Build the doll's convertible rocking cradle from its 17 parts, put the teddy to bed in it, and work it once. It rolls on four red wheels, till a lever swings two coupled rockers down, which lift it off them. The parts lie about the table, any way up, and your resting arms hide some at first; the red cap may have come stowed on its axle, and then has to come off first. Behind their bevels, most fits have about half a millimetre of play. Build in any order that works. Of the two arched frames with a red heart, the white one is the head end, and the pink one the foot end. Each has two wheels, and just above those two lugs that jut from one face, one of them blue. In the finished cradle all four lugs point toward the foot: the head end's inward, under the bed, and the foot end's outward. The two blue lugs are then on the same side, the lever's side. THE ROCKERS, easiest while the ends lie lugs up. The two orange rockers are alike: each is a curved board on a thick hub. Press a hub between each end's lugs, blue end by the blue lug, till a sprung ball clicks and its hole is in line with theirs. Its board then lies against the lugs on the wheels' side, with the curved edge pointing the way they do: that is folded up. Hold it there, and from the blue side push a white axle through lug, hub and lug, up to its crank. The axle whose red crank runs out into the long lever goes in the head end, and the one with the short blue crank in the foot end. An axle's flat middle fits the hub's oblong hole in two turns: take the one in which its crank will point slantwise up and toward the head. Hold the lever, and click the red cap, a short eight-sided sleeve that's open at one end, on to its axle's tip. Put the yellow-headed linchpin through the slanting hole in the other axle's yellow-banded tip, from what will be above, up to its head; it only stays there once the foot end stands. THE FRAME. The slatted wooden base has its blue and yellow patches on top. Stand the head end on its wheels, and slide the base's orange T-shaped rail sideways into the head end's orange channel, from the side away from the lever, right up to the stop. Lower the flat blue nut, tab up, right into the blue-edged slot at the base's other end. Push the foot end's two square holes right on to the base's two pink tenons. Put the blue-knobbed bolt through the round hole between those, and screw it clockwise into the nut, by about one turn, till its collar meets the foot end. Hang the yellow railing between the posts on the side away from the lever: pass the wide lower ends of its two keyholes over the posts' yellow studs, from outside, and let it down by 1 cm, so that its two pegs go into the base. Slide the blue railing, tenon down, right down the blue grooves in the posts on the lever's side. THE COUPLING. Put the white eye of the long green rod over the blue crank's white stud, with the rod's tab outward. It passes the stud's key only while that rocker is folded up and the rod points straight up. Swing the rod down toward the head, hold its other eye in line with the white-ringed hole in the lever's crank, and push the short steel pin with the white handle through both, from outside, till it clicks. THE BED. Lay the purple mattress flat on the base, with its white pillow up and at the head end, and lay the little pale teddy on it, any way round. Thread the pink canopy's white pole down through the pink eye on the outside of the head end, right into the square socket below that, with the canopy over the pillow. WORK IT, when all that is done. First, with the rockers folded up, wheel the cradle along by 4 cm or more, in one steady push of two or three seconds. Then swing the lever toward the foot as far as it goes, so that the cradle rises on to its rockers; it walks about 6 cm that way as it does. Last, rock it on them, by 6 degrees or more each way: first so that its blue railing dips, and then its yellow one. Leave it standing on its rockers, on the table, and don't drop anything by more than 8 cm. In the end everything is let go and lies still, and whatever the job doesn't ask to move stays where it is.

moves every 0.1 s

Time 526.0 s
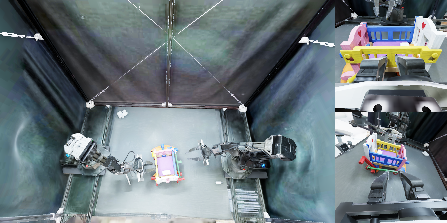C562 R535771317408538487475469592026 L492780303596526513486500599015

R486510521543494489500
R487517518544492485500
R494527511534492477500
R500535502522495470500
R508534498517496466500
